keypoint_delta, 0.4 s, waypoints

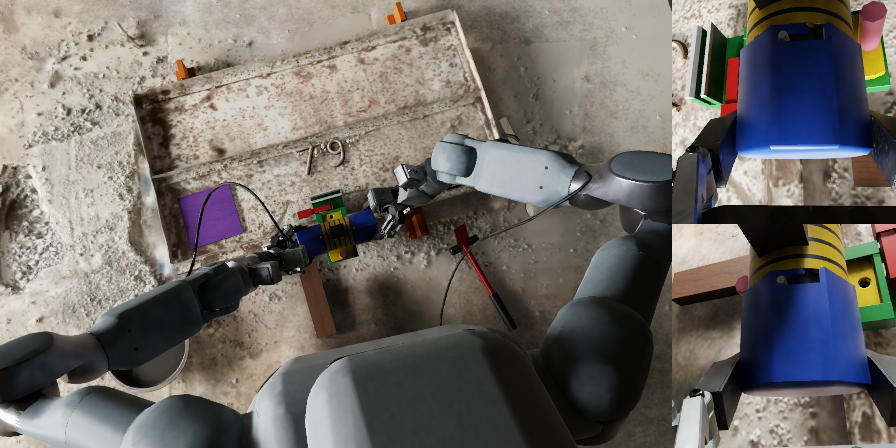R 70 1213 192, -57 75 -34, -26 23 94, 70. L -62 1214 158, 55 73 41, 26 31 -91, 70. Camera 1331, 0 99 16, 100 0 0

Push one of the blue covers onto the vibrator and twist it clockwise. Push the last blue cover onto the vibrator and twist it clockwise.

R499499498507494472491508530 L503498499508511473493491529
